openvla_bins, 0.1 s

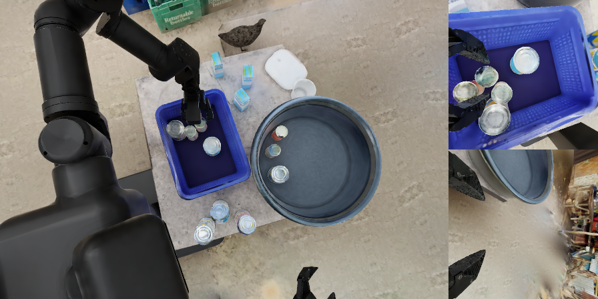R 357 443 863, 68 -35 65, 53 84 -11, 95. L -106 -116 1021, 0 45 90, -100 6 -2, 63. Camera 1113, 1 -12 -99

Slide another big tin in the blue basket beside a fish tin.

128 128 128 128 128 128 255 132 136 127 128 126 113 255
